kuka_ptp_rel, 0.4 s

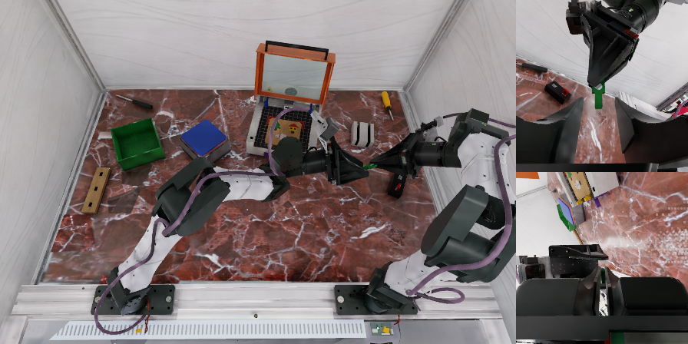R joints -29 90 73 -66 -51 17, 299 -307 203, 45 64 -62, -44 -45 -78, 6. L joints -55 134 88 58 30 -36, 286 -264 197, 9 -98 17, -87 0 49, 41. Camera -120 2 857, 51 -1 -86, 0 -100 1

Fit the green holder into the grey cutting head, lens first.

R: PTP_REL {A1 0.00, A2 0.00, A3 0.00, A4 0.07, A5 0.00, A6 0.00}
R: GRIP(0.0)
L: PTP_REL {A1 -0.02, A2 0.16, A3 0.07, A4 -0.15, A5 0.03, A6 0.02}
L: GRIP(36.9)
